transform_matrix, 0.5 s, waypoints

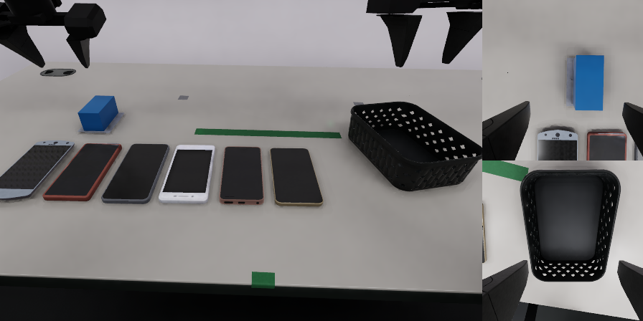R 355 -258 168, -14 -4 -99, 22 -98 1, 79. L 412 334 135, 30 0 -95, 0 -100 0, 79. Camera -100 10 302, 81 1 -59, 2 -100 1
right matrix: 0.965 0.221 -0.139 0.355 0.217 -0.975 -0.037 -0.258 -0.143 0.006 -0.990 0.168; gripper: 0.079
left matrix: 0.954 0.002 0.299 0.412 0.002 -1.000 0.000 0.334 0.299 0.001 -0.954 0.135; gripper: 0.079

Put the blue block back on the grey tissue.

right matrix: 0.965 0.223 -0.141 0.356 0.220 -0.975 -0.039 -0.258 -0.146 0.007 -0.989 0.169; gripper: 0.080
left matrix: 0.955 -0.003 0.298 0.397 -0.002 -1.000 -0.002 0.352 0.298 0.001 -0.955 0.163
